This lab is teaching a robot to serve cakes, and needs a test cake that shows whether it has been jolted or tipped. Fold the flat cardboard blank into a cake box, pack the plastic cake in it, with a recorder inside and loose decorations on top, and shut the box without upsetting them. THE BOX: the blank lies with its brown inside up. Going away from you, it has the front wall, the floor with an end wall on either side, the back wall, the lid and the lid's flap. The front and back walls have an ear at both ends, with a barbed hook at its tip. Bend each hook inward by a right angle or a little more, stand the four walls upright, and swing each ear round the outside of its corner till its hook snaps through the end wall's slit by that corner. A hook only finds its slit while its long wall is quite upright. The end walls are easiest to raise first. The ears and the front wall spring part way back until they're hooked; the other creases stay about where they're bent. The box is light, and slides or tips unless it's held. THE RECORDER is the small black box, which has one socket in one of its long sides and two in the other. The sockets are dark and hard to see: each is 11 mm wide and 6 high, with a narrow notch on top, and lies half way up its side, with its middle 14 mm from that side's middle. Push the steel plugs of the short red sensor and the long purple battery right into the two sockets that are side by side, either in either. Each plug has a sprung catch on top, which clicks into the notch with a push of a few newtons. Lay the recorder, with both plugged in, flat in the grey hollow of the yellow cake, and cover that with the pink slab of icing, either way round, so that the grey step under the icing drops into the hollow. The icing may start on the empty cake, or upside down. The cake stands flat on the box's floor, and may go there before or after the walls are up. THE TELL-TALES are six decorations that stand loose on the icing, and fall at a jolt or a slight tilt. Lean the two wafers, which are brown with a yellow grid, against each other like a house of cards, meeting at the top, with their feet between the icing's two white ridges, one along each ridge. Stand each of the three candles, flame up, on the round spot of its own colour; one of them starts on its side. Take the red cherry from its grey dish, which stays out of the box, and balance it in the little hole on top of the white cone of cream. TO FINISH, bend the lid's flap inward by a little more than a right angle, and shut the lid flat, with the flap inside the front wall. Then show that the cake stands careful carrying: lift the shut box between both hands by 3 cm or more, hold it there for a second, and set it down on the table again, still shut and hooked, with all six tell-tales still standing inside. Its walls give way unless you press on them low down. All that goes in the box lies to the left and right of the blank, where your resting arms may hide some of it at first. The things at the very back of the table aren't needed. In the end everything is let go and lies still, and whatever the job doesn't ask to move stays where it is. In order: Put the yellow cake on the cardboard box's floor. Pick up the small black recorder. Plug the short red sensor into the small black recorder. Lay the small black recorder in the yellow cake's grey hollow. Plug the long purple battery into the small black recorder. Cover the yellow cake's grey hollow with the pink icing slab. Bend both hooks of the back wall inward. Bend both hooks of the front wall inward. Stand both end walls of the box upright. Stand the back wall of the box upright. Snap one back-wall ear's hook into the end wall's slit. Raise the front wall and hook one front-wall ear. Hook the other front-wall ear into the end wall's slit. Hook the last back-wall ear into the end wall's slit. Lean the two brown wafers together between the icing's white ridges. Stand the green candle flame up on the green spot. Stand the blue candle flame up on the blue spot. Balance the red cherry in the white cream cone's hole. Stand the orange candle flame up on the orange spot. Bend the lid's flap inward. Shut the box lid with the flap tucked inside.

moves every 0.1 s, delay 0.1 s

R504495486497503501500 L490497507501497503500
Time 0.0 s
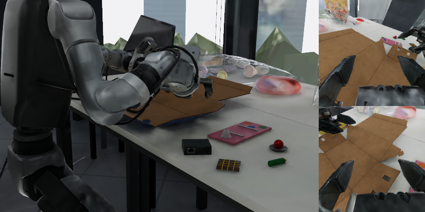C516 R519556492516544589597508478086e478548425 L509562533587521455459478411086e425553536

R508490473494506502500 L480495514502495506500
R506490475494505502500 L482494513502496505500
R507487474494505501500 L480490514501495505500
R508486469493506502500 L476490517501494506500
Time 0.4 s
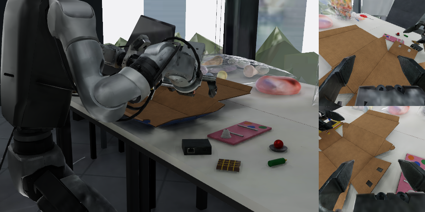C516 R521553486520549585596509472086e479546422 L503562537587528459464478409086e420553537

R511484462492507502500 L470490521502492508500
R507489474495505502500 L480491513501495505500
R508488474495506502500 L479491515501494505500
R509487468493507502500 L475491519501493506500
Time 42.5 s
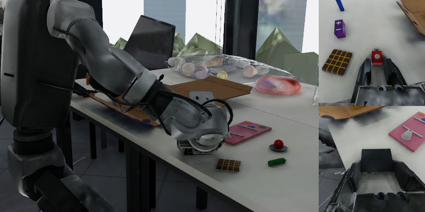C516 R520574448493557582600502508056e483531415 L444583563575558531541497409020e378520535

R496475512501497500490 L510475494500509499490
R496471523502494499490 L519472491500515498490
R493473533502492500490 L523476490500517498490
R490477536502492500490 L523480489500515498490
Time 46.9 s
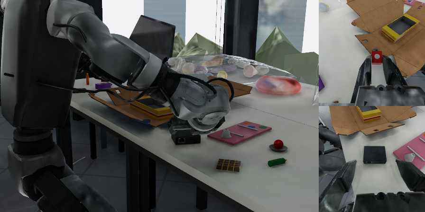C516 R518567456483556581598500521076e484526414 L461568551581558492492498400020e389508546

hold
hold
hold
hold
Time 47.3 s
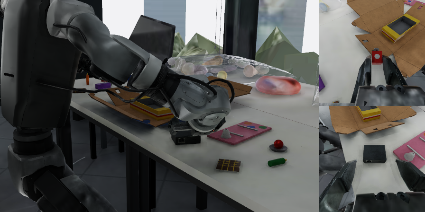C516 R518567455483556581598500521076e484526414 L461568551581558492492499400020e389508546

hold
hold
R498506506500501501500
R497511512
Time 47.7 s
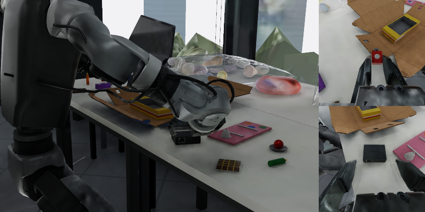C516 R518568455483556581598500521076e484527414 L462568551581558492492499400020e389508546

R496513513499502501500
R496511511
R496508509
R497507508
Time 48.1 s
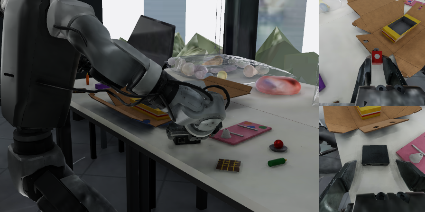C516 R517571459484557581598500519076e484528414 L462568551581557492492499400020e389508546

R498505508
R498505508
R497506508
R497505508
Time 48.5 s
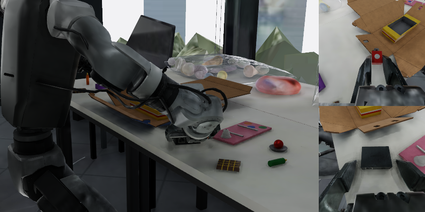C516 R516573462484557581598500519076e484530415 L462568551581557492492499400020e389508546

R498504506
R499502503
R499500502
hold
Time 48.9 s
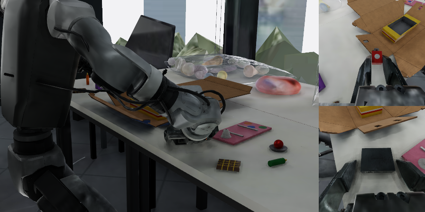C516 R516574463484557581598501519076e484530415 L462568551581557492492499400020e389508546

hold
R500500500500500501469
R500500500500500501469
R500500500500500501481
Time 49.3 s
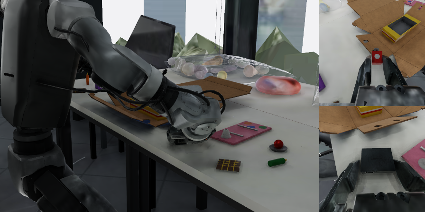C516 R516575463484557581598501519060e484530415 L462568551581557492492499400020e389508546

R500500500500500500490
R500500501500500500490
R500500501500500500490
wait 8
R500491500 L510500492500507500490
R500482500500499501490 L519499485500515500490
R503468502501496501490 L521502480499519502490
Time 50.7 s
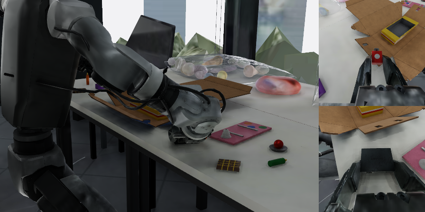C516 R515574463483558580598502520056e485529415 L466565550583555488486501401020e391509547

R508459506502492500490 L515511479498518506490
R506470505502494500490 L505514485499513507490
R500477516502495500490 L504513488500511506490
R494480526501494500490 L507509488500511504490
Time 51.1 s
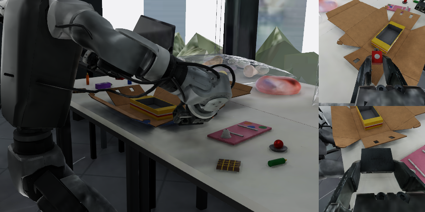C516 R517563465476557578596502527056e487523415 L473566544578556472467498406020e395516550

R492477534501493499490 L515503487501514502490
R489482536501494500490 L513505487501514503490
R486487536500494500490 L513506488501514503490
R486488538500494500490 L514504488501514502490
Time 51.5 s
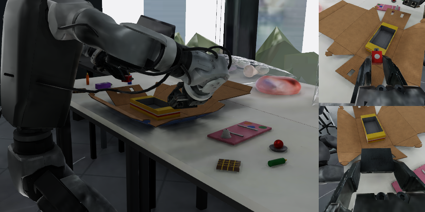C516 R514557476470557577594501535056e490521417 L479566539572556459452497412020e400523552

R490494524500496500490 L508504493502509502490
R490496524500497501490 L508504493502508502490
R489497529500496500490 L511502490502511501490
R486494538500495500490 L518499488501513500490
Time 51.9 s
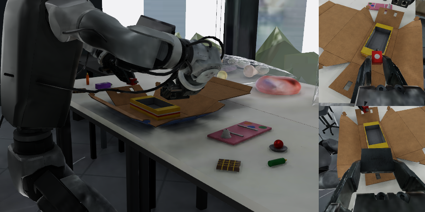C516 R510554487466557575591502540056e493523421 L483567535565557450441496419020e406527553

R485498537499494500490 L516501489502514501490
R485501535499494500490 L515502490502513501490
R487503531500495499490 L513502492502511501490
R491503524500497499490 L511502493501509500490
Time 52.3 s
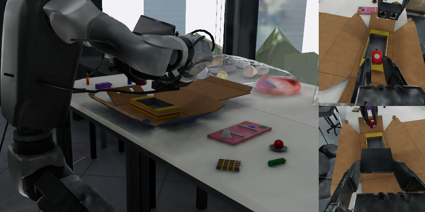C516 R505554500460556572588502547056e498528428 L489566530556557440429496430020e416531554

R493504519500497499490 L510500494501508500490
R495504517500496499490 L510498494502508499490
R498504515501497499490 L510497495502507499490
R499504512501497499490 L508498496502506499490
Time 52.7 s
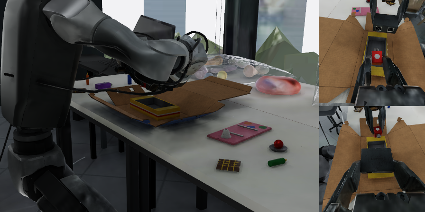C516 R501556507457557570586503551056e500531434 L492567528550557435423495437020e422532554

R499502510 L507498496501505499490
R499500510502497499490 L507497496501505498490
R499499510502497499490 L507496496501505498490
R499499510502497499490 L507496497502505498490
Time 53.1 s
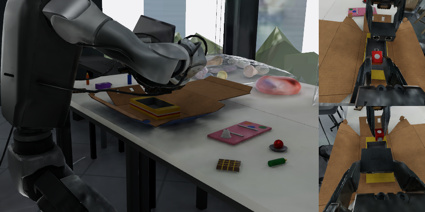C516 R501558510455557568585503553056e500532437 L494567526546557432419494441020e425533553

R499499509502498499490 L507496497502505498490
R499498507 L505496498502503498490
R500496505 L504496498501502498490
R501494504 L503496499
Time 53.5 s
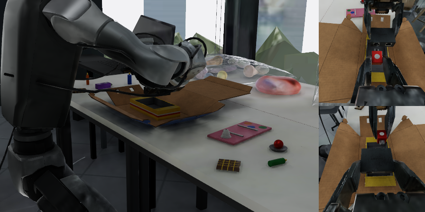C516 R500560511453557567584504555056e500533439 L495567525543558431417494444020e428533553

R501494504 L503496499
R501494504 L503496499502502498490
R501494504 L503496498502502498490
R501494504 L503495498501501498490
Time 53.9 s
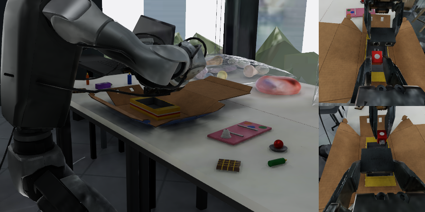C516 R500560511453557567584504555056e500533439 L495568526543558431417494444020e428533553

R501494504 L503495498
R501495504 L503495498
R501496503 L503495499
R501496503 L503495499
R500496503 L503495499
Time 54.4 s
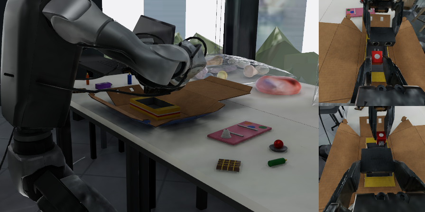C516 R500559511453557568584503555056e501533439 L495568525543558431417494444020e428533553

R500496503 L503495499
R500496503 L503495499
R500496503 L503496499
R500496503 L502497499
R500496503 L501498499
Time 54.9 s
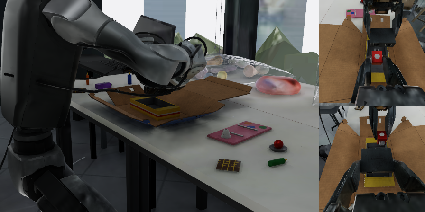C516 R500559511454557568584503555056e501533439 L495567525543558431417495444020e428533553

R500496503 L501498499
R500496503
R500497502
R500497502
R500497502
R500497502
R500497502
R500497502
R500498501
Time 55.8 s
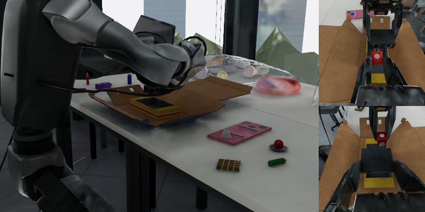C516 R500559512453557568583503555056e501533440 L496566525543557431417496445020e428533553

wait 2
L501501499
L503502497
L503502498
L501503500
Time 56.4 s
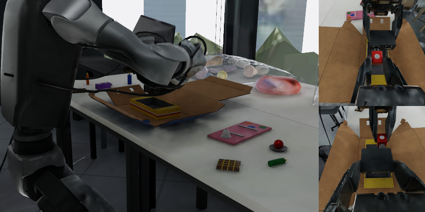C516 R500559512453557568583502555056e501533440 L496566524544557430417496445020e429533553

L499503501
L499503500
L499502500
L499502500
L499503500
L499502500
L499502500
L499502500
L499502500
L499502500
L499502500
L499502500
L499502500
L499502500
L499502500
hold
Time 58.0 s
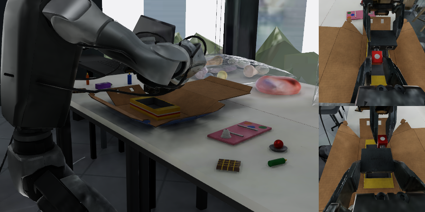C516 R500558512453557568583502555056e501533440 L497567524543557431417496445020e429533553

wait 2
L500501500
L501501499
L501500498
L502500497
L503500496
L503499494
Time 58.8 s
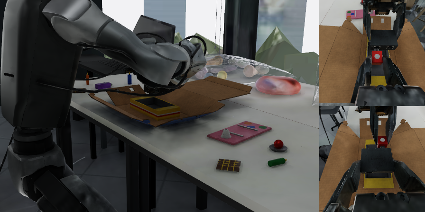C516 R500558512453557568583502555056e501533440 L497567524544557431417496444020e429533552

L503499494
L503500494
L503500493
L504500492
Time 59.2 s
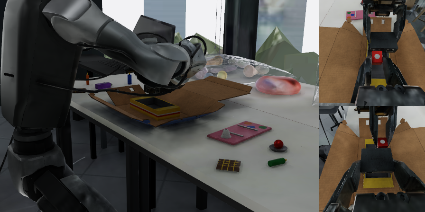C516 R500559512454557568584502555056e501533440 L498567523544558431417496444020e430533552

L503499493
R499499501 L502499495
L500499497
L500499497
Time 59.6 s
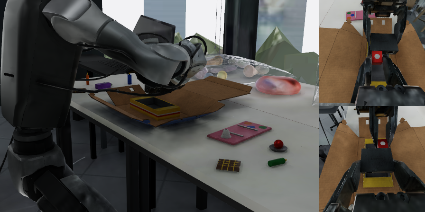C516 R500559512454557568584502555056e501533440 L499567522544558431417496444020e431533552

L500499497
L500499497
L500499497
L500499497
L500499498
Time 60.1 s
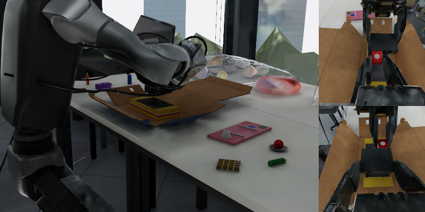C516 R500559512454557568584502555056e501533440 L499567521544558431417496444020e431533552

L500499498
L499499499
L498499501
L499499500500501499523
L499500500500501499523
R501501498 L499501501500500500516
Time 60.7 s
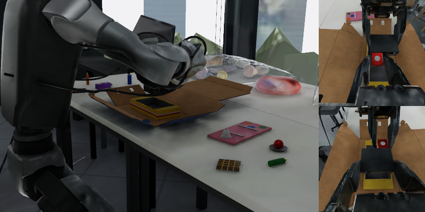C516 R500558512453556568583502556056e501533440 L499567521544558431417497445033e431533552

R503502498 L499501502
R502502498 L499501502
R502502498 L499501502
R502502498 L499501502
R502502498 L499501502
R502501498 L499501502
R502502498 L495496509
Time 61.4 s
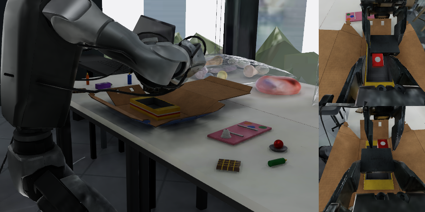C516 R499558513453556568583502556056e501533440 L498567521543558431416497445041e430533552

R502501498 L491491515
R502501498 L489488518500496500500
R502501498 L489488516500493499500
R502501498 L489493516501487498500
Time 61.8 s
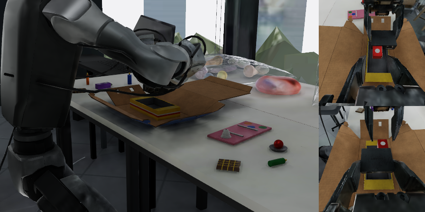C516 R499558512453556568583502556056e501533440 L495565526545559433418497443041e427531554

R502501498 L490496516502482498500
R502501498 L490498516503480498500
R502501499 L490498516503479498500
L489499517503479498500
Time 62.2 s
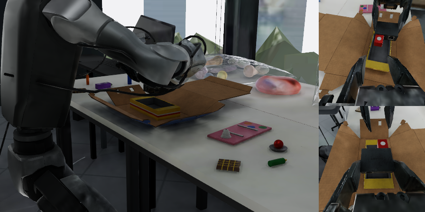C516 R500558512453556568583502556056e501533440 L490565533558561446432500427042e417529555

L489499519504478498500
L489498520504478499500
L488499520504478500500
L487500522504478500500
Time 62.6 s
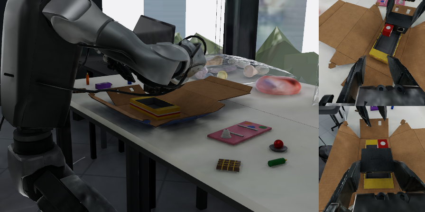C516 R500558512453556568583502555056e501533440 L486566540570563466453505412042e407527554

L486501522504478501500
L485500524504478501500
L484501524504478502500
L483502525504478503500
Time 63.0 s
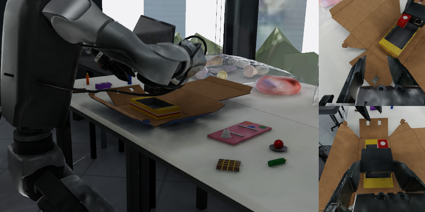C516 R500558512454556568583502555056e501533440 L480567547575565489478509403042e400524552

L482502526503478503500
L480503528503478504500
L479503529502478505500
L478503530501478505500e491499495
